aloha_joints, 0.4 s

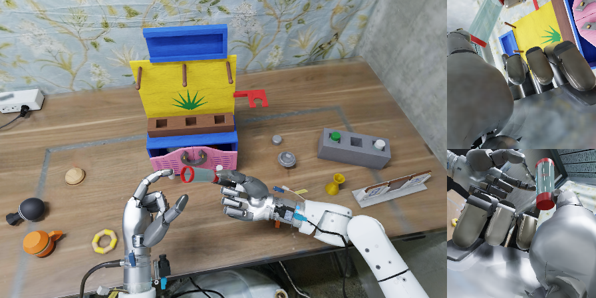R joints -71 -22 0 -112 75 -48 25, 416 -17 252, 5 69 72, -26 -69 68, 24, tips -51 -143 234, -51 -179 236, -22 -139 139, -2 -145 134, 13 -153 127. L joints 81 29 26 -109 -4 -38 28, 395 62 271, 31 -90 31, 95 31 -7, 57, tips -58 137 219, -59 208 220, -21 150 135, -3 156 126, 14 163 110. Camera 108 26 793, 57 -12 -82, -20 -98 0
[1.420, 0.513, 0.453, -1.906, -0.073, -0.668, 0.493, 0.60, -0.058, 0.137, 0.219, -0.059, 0.208, 0.220, -0.021, 0.150, 0.135, -0.003, 0.156, 0.126, 0.014, 0.163, 0.110, -1.247, -0.376, -0.003, -1.962, 1.308, -0.838, 0.436, 0.26, -0.051, -0.143, 0.234, -0.051, -0.179, 0.236, -0.022, -0.139, 0.139, -0.002, -0.145, 0.134, 0.013, -0.153, 0.127]

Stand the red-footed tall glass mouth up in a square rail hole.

[1.398, 0.468, 0.481, -1.942, -0.022, -0.594, 0.514, 0.63, -0.058, 0.138, 0.219, -0.059, 0.208, 0.220, -0.021, 0.150, 0.135, -0.003, 0.156, 0.126, 0.014, 0.163, 0.110, -1.247, -0.376, -0.003, -1.962, 1.308, -0.838, 0.436, 0.00, -0.051, -0.143, 0.235, -0.051, -0.179, 0.236, -0.022, -0.139, 0.139, -0.002, -0.145, 0.134, 0.013, -0.153, 0.127]
